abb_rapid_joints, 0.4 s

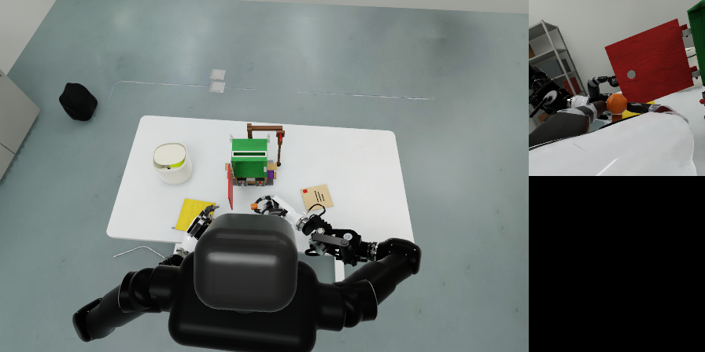R joints 45 -37 4 109 -29 -23 7, 327 7 91, -1 99 14, 94 5 -34, 20, tips -25 136 200, -32 174 214, -39 127 163, -60 130 156, -82 134 150. L joints 20 28 -49 -105 8 -3 -26, 309 169 91, 64 -40 66, 72 0 -69, 33, tips 28 112 189, 30 181 200, 37 127 148, 58 132 141, 79 136 135. Camera -81 -48 1099, 47 2 -88, 4 -100 -1
T_ROB_R: MoveAbsJ [44.6,-36.7,3.9,109.3,-28.5,-23.3,6.5], vmax, fine, tool0;
T_ROB_R: g_MoveTo 19.9;
T_ROB_R: Set_thumb [-25.0,135.8,200.2];
T_ROB_R: Set_index [-32.5,174.2,214.2];
T_ROB_R: Set_middle [-38.9,127.3,162.9];
T_ROB_R: Set_ring [-60.4,130.3,156.3];
T_ROB_R: Set_little [-81.5,133.8,150.2];
T_ROB_L: MoveAbsJ [20.4,28.5,-49.2,-104.9,8.2,-2.6,-25.9], vmax, fine, tool0;
T_ROB_L: g_MoveTo 32.8;
T_ROB_L: Set_thumb [28.0,111.9,189.2];
T_ROB_L: Set_index [30.0,180.9,199.7];
T_ROB_L: Set_middle [36.9,126.8,148.0];
T_ROB_L: Set_ring [58.3,132.0,141.4];
T_ROB_L: Set_little [79.5,136.0,134.9];

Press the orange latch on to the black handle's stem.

T_ROB_R: MoveAbsJ [43.4,-33.9,5.1,109.2,-26.2,-24.2,6.7], vmax, fine, tool0;
T_ROB_R: g_MoveTo 1.7;
T_ROB_R: Set_thumb [-25.0,135.6,200.3];
T_ROB_R: Set_index [-32.4,174.6,214.2];
T_ROB_R: Set_ring [-60.3,130.3,156.2];
T_ROB_L: MoveAbsJ [19.0,24.8,-50.1,-99.4,16.6,-4.9,-27.2], vmax, fine, tool0;
T_ROB_L: g_MoveTo 16.1;
T_ROB_L: Set_thumb [28.0,111.6,189.3];
T_ROB_L: Set_index [30.0,180.8,199.7];
